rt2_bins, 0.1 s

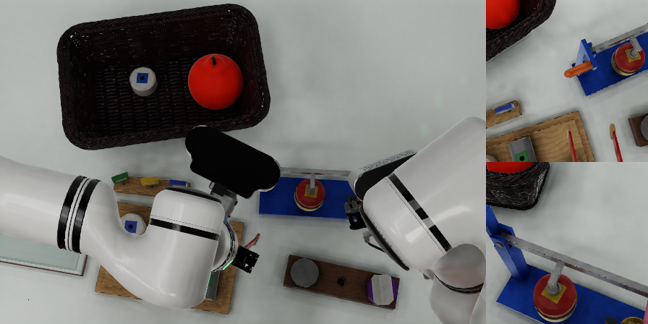R 331 -126 72, 46 18 -87, 36 -93 0, 28. L 246 65 159, 15 -8 -98, -45 -89 0, 46. Camera 93 41 1025, 29 0 -96, 1 -100 0

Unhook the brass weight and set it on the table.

0 127 129 137 127 129 128 255 128 128 128 128 128 128 71
